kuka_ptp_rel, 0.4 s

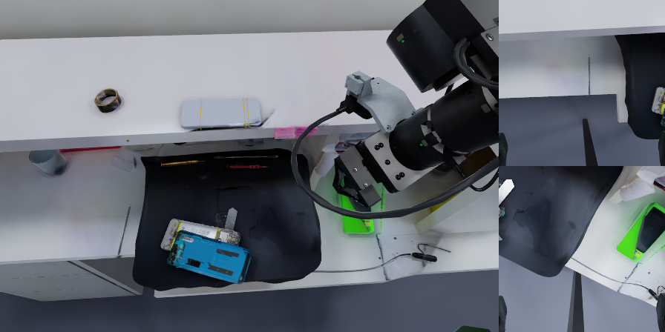R joints 26 79 87 -80 0 -3, 253 -189 256, 28 13 -95, 48 -88 2, 98. L joints 12 78 98 -85 7 11, 274 347 312, 43 -3 -90, -2 -100 2, 98. Camera 55 -1 570, 56 -6 -83, -6 -100 3

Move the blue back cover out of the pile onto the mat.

R: PTP_REL {A1 17.05, A2 13.47, A3 -0.17, A4 7.76, A5 1.69, A6 0.69}
